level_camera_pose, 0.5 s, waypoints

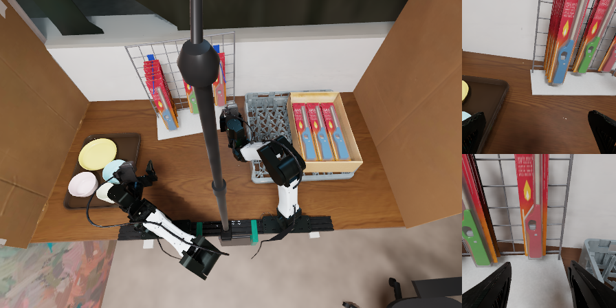R -19 774 663, -18 8 98, 98 0 18, 50. L -372 776 393, -10 13 99, 99 -12 11, 91. Camera 976, -1 87 49, 100 1 0
R495693416482508598598500518050 L407694348490513599599488511091

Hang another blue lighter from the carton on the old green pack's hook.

R543690404490532594599495512051
